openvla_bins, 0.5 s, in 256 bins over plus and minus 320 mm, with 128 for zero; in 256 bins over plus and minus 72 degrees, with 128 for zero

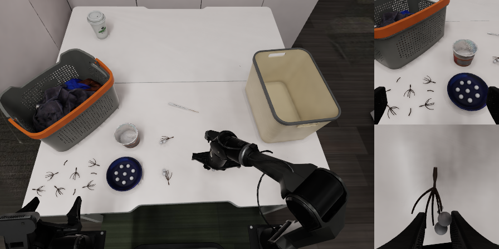R 95 153 806, -4 47 88, 98 17 -4, 24. L -330 197 561, -4 -55 83, 100 1 6, 100. Camera 866, 3 -48 -88

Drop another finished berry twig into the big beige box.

156 90 97 145 134 158 50 128 128 128 128 128 128 255
